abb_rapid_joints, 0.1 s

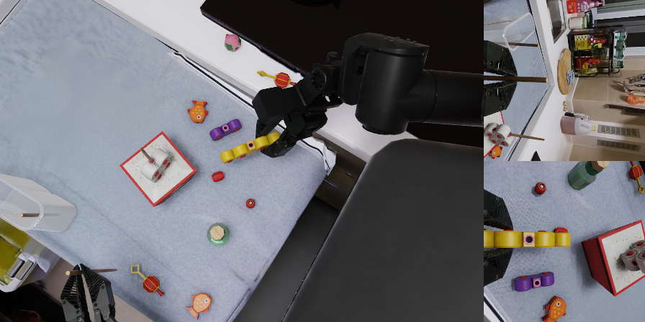R joints 27 -34 10 -135 16 55 48, 266 -189 85, 27 41 -87, 82 -57 -2, 22. L joints 41 27 8 -128 20 1 -24, 369 177 259, 81 -56 -18, -57 -82 -1, 5. Camera 176 27 926, 12 -19 -97, -84 -55 0
T_ROB_R: MoveAbsJ [26.8,-34.2,10.0,-135.1,16.2,55.4,47.9], vmax, fine, tool0;
T_ROB_R: g_MoveTo 22.4;
T_ROB_L: MoveAbsJ [41.1,27.2,7.7,-128.1,19.7,0.7,-23.7], vmax, fine, tool0;
T_ROB_L: g_MoveTo 5.2;

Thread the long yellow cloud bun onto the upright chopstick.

T_ROB_R: MoveAbsJ [12.7,-38.8,17.8,-138.1,17.4,62.8,56.0], vmax, fine, tool0;
T_ROB_R: g_MoveTo 0.0;
T_ROB_L: g_MoveTo 0.0;
